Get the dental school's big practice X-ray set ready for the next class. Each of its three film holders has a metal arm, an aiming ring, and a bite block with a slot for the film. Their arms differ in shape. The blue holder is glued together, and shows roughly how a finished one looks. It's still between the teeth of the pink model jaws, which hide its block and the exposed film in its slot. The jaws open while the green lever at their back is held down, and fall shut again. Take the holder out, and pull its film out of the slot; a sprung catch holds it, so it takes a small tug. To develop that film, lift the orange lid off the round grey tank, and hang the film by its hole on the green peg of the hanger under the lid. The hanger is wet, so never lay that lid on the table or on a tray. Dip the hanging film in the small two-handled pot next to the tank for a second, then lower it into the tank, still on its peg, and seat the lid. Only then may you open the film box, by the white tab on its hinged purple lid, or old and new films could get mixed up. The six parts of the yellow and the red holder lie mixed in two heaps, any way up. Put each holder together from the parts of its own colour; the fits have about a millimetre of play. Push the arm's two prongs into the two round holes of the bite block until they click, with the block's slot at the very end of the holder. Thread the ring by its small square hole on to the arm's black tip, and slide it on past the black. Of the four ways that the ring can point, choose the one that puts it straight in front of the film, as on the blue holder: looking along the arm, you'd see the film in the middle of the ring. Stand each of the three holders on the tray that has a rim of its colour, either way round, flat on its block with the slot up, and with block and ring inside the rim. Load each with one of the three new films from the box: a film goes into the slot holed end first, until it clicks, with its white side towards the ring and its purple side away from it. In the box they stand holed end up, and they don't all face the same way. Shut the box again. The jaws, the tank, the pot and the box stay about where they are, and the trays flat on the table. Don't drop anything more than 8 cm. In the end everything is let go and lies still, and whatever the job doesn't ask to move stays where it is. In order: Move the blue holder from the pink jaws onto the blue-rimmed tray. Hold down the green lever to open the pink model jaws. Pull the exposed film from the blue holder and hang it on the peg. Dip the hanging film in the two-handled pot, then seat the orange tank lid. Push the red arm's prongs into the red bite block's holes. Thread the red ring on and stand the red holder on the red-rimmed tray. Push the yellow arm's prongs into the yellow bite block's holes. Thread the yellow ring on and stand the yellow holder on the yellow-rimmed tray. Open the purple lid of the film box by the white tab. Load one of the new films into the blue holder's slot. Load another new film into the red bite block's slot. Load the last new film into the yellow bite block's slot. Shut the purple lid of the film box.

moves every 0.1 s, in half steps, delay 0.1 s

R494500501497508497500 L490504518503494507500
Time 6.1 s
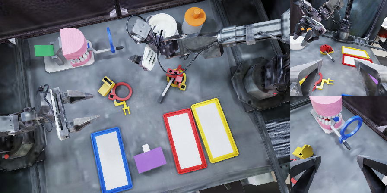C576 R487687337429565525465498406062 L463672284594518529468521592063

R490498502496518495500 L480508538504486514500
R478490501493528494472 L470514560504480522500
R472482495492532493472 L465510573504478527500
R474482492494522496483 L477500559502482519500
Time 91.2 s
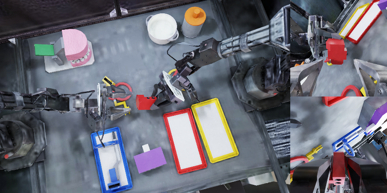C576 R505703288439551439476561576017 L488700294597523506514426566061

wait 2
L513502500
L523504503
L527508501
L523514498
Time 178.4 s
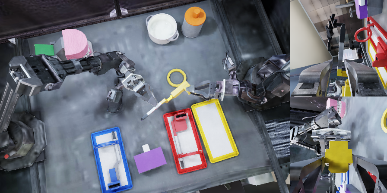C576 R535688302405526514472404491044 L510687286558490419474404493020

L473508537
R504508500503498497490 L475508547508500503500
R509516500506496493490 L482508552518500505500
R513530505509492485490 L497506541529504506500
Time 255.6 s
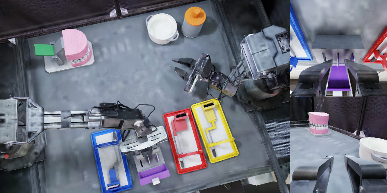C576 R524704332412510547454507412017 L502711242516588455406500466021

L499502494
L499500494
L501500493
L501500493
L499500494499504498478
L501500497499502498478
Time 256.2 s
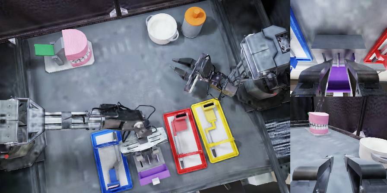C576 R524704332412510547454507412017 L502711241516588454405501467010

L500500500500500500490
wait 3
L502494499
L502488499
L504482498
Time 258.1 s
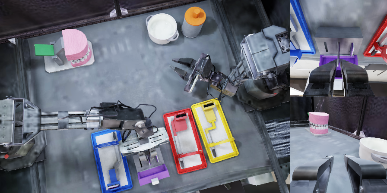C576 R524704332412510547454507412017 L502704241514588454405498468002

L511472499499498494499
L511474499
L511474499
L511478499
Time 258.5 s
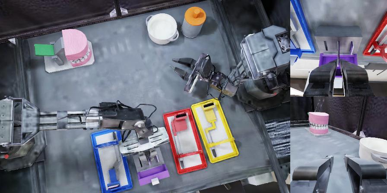C576 R524704332412510547454507412017 L502702241515588454405499468002

L507486501
L503496501
hold
hold
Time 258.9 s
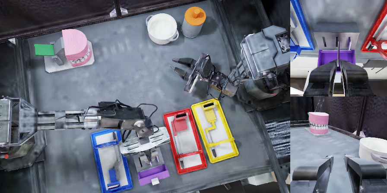C576 R524704332412510547454507412017 L503700241516587454405501467002

hold
L496498515504508494499
L489494529508516490499
L481492549513526481499
L474496567514528478499
L466502575516530477499
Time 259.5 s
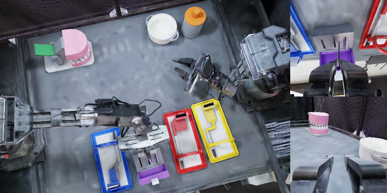C576 R524704332412510547454507412017 L502698246520588457403514482002

L465502578516530477499
L464504574516532477499
L463506572516532477499
L462508575515532475499
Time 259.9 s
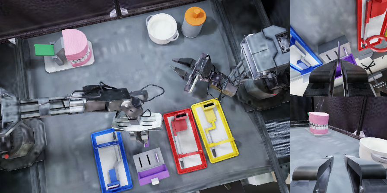C576 R524704332412510547454507412017 L497697259527588460405531504002

L462508575515532475499
L463508577513532476499
L462510575514532478499
L462510575514532478499
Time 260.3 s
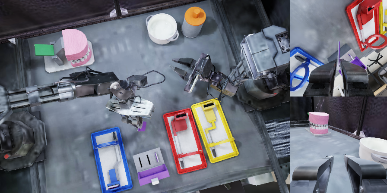C576 R524704332412510547454507412017 L493696272534586462415545527002

L461512573514532478499
L461512573513530476499
L460514571513530476499
L462514570513532476499
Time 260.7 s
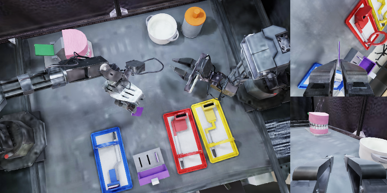C576 R524704332412510547454507412017 L488697286540584463431554548002

L462514570513532476499
L462516570511532477499
L461522569512532479499
R485490496492496502500 L463526568510532480499
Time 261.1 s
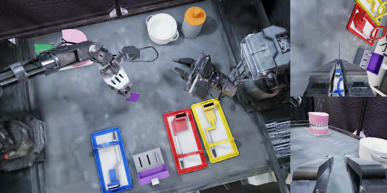C576 R524704332412510547454507412017 L483697299546580463453558566002

R468476493484496503500 L466522569511532477499
R448468487473494508505 L471520571511532475499
R433464483466492511505 L472520572511532475499
R421472481462490513500 L473520570511532475499
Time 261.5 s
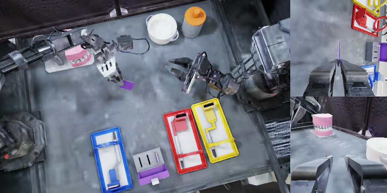C576 R517700329410514541458494410021 L478699311550576459477557579002

R416480479461490511500 L474520569511532475499
R413494483464492512500 L477520565511532475499
R416498486468492512500 L480520558510528478499
R433504493477494508500 L484518542506522484499
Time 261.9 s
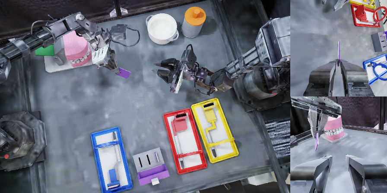C576 R504699325407516532464470412021 L474700323553572456502551586002

R445508501485496505500 L488518536504520485499
R452510505490498502500 L491516533504518485499
R457510507493500503500 L490516531504516485499
R461506507493500503500 L491514528503514488499
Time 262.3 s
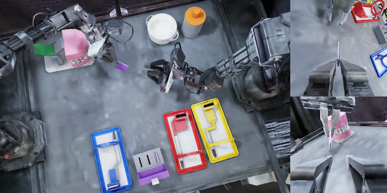C576 R496701325406517529466463413021 L473702329554570453516546587002

R472502506 L493514519501510493499
R477500508 L499512512499508494499
R477500508 L502512508499508494499
R476500509 L502512510499508494499
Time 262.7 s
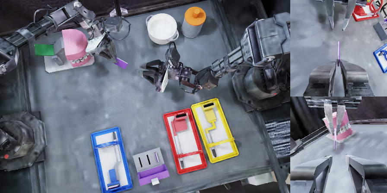C576 R493702325406518528467461414021 L473702331554568451523544587002

R475500512 L502510510501506493499
R476500511 L501510511501506493499
R478498510499500503500 L502510508499506494499
R484496508 L501510506
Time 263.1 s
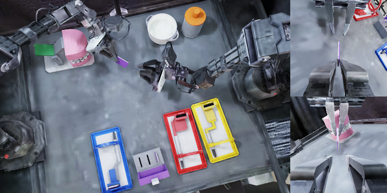C576 R490703326406518528467461414021 L473703333555568450527542587002

R488494508 L499510503
R492496506 L496508502
R490496507 L496508502
R490496507 L496508502
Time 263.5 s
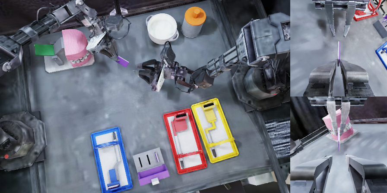C576 R490703326406518528467461414021 L473703333555567450528542586002

R493494508 L498506501
R494494507 L498504501
R495496504
R497498499
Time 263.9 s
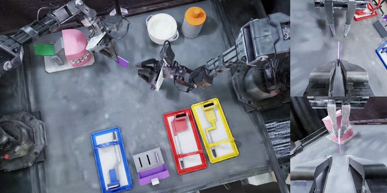C576 R489703327406517528467460414021 L473704333555566449529542586002

hold
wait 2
R486502504
R475504507
R474506510502498499500
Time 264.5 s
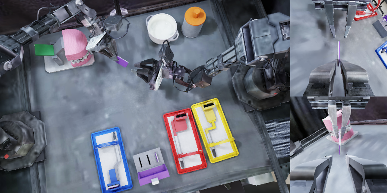C576 R487703327405517528467460414021 L473704333555566449529542586002

R478504510
R481504507
R483502506501498497500
R486502504
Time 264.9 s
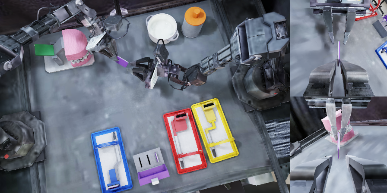C576 R483704328405517527468460414021 L473704333555566449529542586002

R486502504
R485502507504498498500
R486500504
R493500503
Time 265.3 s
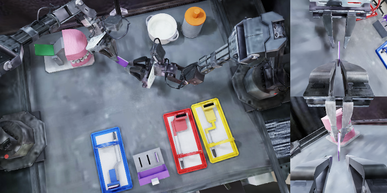C576 R481704329405518527468461413021 L473704333555566449529542586002

R496500502
hold
hold
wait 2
R500498500502500499478
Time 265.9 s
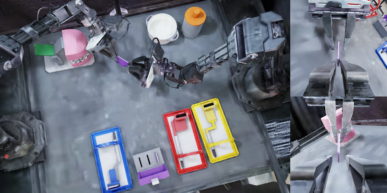C576 R480704329405518526469462413021 L473704333555566449529542586002

R500498500500500500478
R498498501500500500490
hold
R498496501
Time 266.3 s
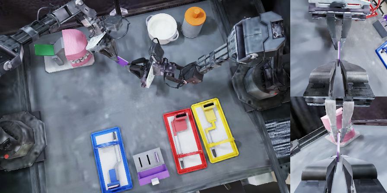C576 R480704329405518527468462413003 L473704334555566449529542586002

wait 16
R508494494491506500498 L502500499500500500516
R514490487482510499498 L502500499502500499516
R524486480472518497498 L500502500501500502511
R530488471465520496498
R535488466461522496498
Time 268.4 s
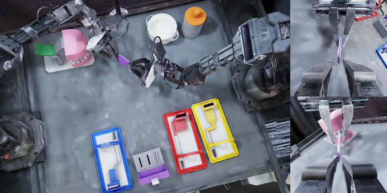C576 R483701327408522533460451422003 L473704334555566449528542586016

R538490467460522494498
R539492469460524494498 L489484509
R539492469460524494498 L475470522
R540492468460524494498 L482464508496492506500
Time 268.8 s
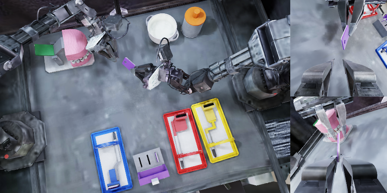C576 R488698322414532539450435443003 L472703334554567448530543585016

R540494466460522494498 L489466496494482511500
R540494468460522494498 L508470470492474517500
R540496466462522493498 L517478450489470523500
R539494465462522493498 L525482435488470526506
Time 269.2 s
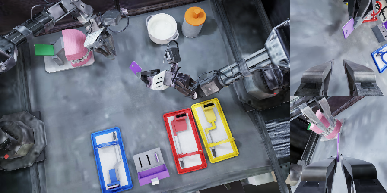C576 R495696318420544541442425468003 L472698332554569453511550586016

R536494464462522493498 L527484430488470526506
R533490463461522496498 L524488432488470526500
R531490462461522496498 L524488432488470526500
R533492461461522496498 L523490435488468526500
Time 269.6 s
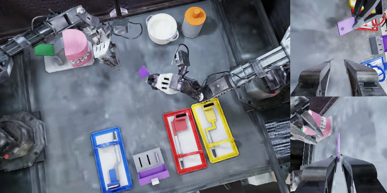C576 R501694313428556541437422495003 L477696320551574457486557581021

R532492459461522496498 L524490432488468526500
R533494461461522496498 L524492432488470526500
R532494463463522495498 L524492432487470524500
R533496461462522493498 L522496433488470526500
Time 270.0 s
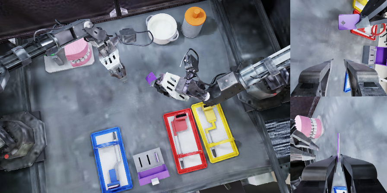C576 R507692307434566536438425523003 L482694308548578460462560570021

R533496461463522495498 L522496433488470526500
R533496461463522495498 L522496433488470526500
R530496460461522496498 L524498432488470526500
R530498460461522496498 L524498432488470526500
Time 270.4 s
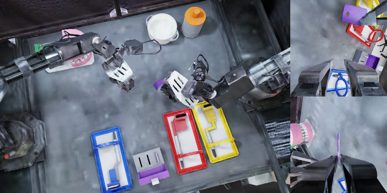C576 R514690301441575528441435548003 L487693296543582461439557555021

R530498460461522496498 L523500435488470526500
R532502459463520495498 L523500435489470525500
R531502462461522496498 L526498437489470525500
R531506462460522494498 L529496438489472525500
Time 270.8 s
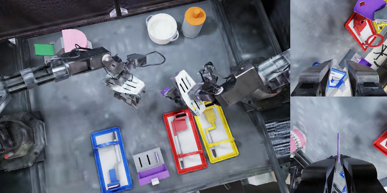C576 R519689296445581518449450570003 L491693283536585461421549536021

R533508461462522493498 L530496440489472525500
R533514463462522493498 L530506440489470525500
R535518462462520493498 L530510440489470525500
R536524464462520493498 L530512440488470526500
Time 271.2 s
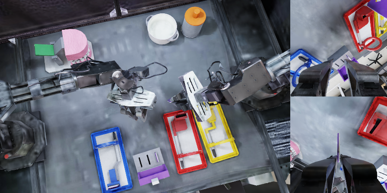C576 R524689290448585505459470586003 L496692272530587461409538515021

R534526464462522493498 L530514440488470526500
R532534465462522493498 L530516440488470526500
R532540465464520493498 L530520440488470526500
R527550472472516493498 L528524441488472526500
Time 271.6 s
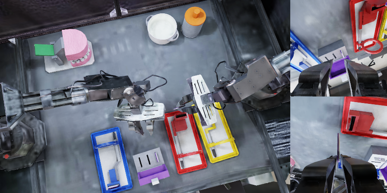C576 R530692284449586492471493596003 L501694260524588458403523494021

R519552480480512496498 L525526444489472525500
R512544488489506496498 L517520466492480517500
R510532493496502495498 L516520473493484514500
R506526495499500494498 L513524476495486513500
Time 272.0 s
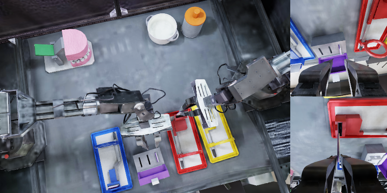C576 R531696282448584486476501597003 L505697251519588456403511480021

R505522497501500493498 L512524479495486513500
R505522497502500495498 L510522480496488511500
R504522498 L509522485497490508500
R505522497502500495498 L507520492498494505500
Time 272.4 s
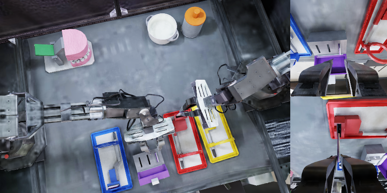C576 R532697282449585486477502597003 L507700248516587454404504472021

R504514498 L505520497499494503500
R504508498 L505518497
R501504497 L503520497500496504500
L500522496500496504500
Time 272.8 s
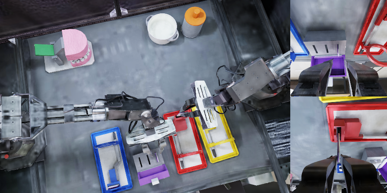C576 R532698282450586487477502597003 L508703247517587454405503470021

L499516498
L498510501
L496508502
L496508502
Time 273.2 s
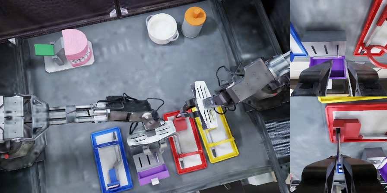C576 R532699282450586487477502597003 L508703246517587454405503470021

L495508504
L495508503
L496506502
L496506502
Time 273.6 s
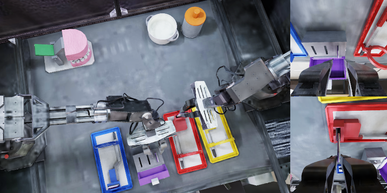C576 R532699282450586487477502597003 L508704246517587454405502469021

L498504501
hold
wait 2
R498506501501496497498 L501512493
R498512501502492495498 L503526488
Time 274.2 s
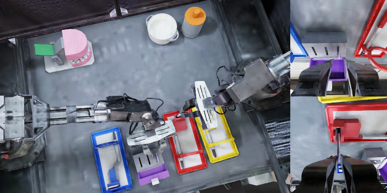C576 R532699282451586486476501597003 L508705247516587454405502469021

R496512502502496495498 L505530482
R495508503 L504526480
R492504502 L504520485
R492504502 L503518488
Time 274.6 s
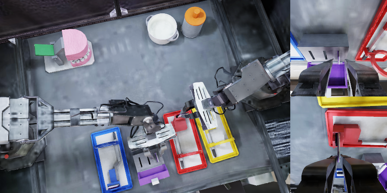C576 R533702282454588486473501596003 L509710244516588455405501468021

R495504503 L504510494
R495508504 L502506495
R497510503
R497510503
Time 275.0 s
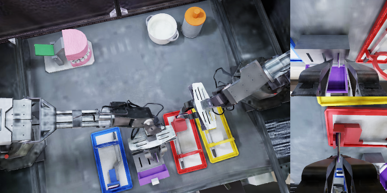C576 R532702281453587486473501596003 L509711243516588455405501468021

R500508504
R500504504
R500502504 L501498497500502500479
R500502504 L499498498498502501479
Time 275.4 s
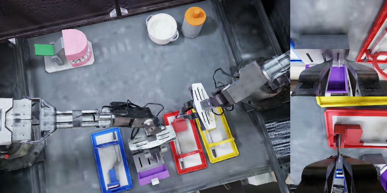C576 R532703281453587486473501596003 L509711243516587454405501468010

R497500503 L500498500498500501490
R500502504
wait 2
L502492499
L504486500
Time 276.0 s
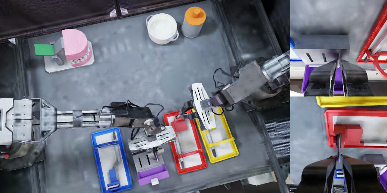C576 R532703282453587486473501596003 L509711243516587454405500469001

L504480500
L505478502
L507474501
L507472501
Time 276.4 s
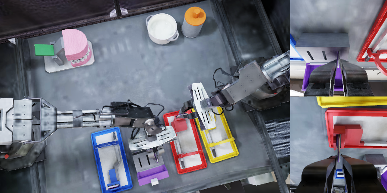C576 R532703282453587486474501596003 L509710243515587453405500469001

L509468500
L510466502
L512462501
L512460501
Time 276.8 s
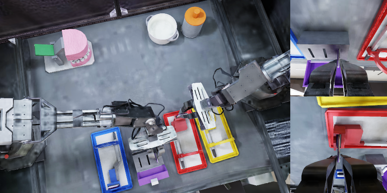C576 R532703282453587486474501596003 L509708243513587453405498470001

L511464499
L509464500502498495500
L509464500
L509460500502498495500
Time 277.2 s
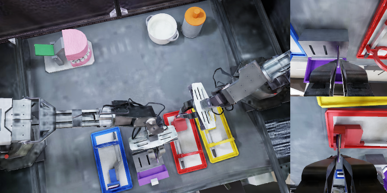C576 R532703282453587486474501596003 L509706243513588454405498470001

L509458500501498493500
L509464500502498495500
L509472500
L509476500
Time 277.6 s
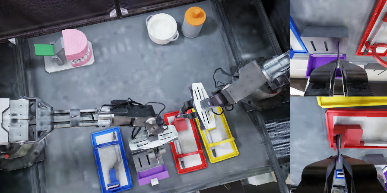C576 R532703282453587486474501597003 L509704243513588454405498470001

L510478502500498496500
L509478500499498494500
L509480500500498496500
L505484502
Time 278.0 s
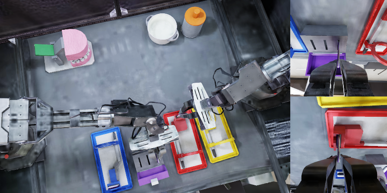C576 R532703282453587486474501597003 L510702243514588454405499470001

L503490501
L501494502
L501496502
hold
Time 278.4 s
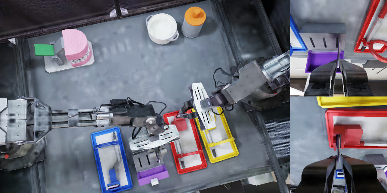C576 R532703282453587486474501597003 L510701243515587454405500469001

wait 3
R500506500
R500512500
R500512500
R499512498
R499516498
